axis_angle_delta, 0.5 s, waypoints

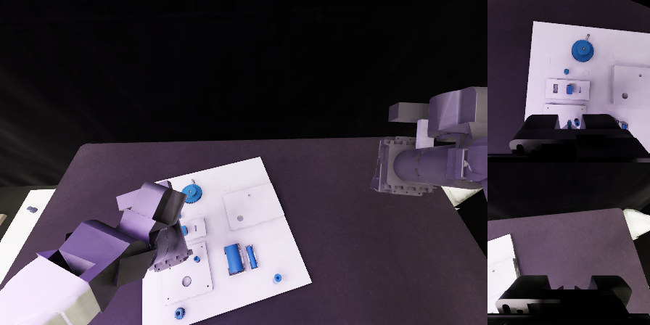R 362 -315 169, 56 -11 -82, -18 -98 1, 21. L 277 124 79, 39 5 -92, 26 -96 6, 6. Camera 166 -20 565, 58 -2 -81, -7 -100 -3

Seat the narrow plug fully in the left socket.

right position: 0.0 0.0 0.0; gripper: 2.1
left position: 5.6 5.0 -1.8; rotation: -0.44 0.25 -0.86 4.4; gripper: 0.0
